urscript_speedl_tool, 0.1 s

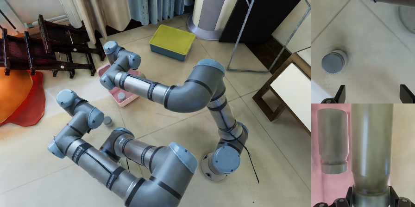R -195 954 620, 11 98 -14, 60 -18 -78, 53. L -357 913 349, 0 100 0, -39 0 -92, 80. Camera 1075, -1 88 47, 100 1 0

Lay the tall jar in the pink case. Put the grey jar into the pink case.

speedl(in_tool([0.003, -0.015, 0.074, 0.00, 0.00, 0.00]), a=5) # right
rq_move(218) # right
speedl(in_tool([0.000, 0.005, -0.001, 0.01, -0.03, 0.00]), a=5) # left
rq_move(24) # left
